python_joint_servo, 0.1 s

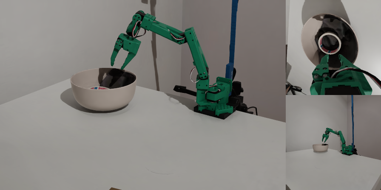R joints 64 22 -45 90 3, 121 -258 135, 17 -31 -94, -41 84 -35, 24. Camera 1100 546 532, -75 -55 -36, -59 81 0
arm.servo_j([1.119, 0.387, -0.779, 1.566, 0.049])
arm.gripper.move(0.024)

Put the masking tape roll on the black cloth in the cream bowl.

finish()
